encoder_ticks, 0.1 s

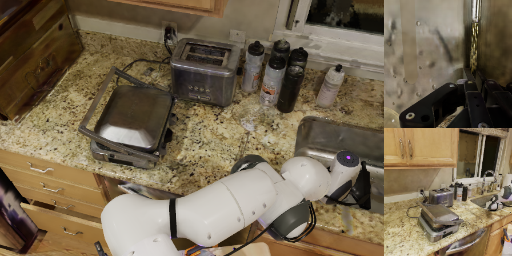R joints -67 89 3 -51 -12 151 -124, 312 -691 -181, 1 -19 -98, -92 39 -9, 8. Camera -251 -59 1046, 64 -8 -77, -13 -99 0
1288,3064,2088,1466,1914,3764,639,8

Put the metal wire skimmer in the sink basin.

1287,3068,2090,1473,1916,3761,636,0
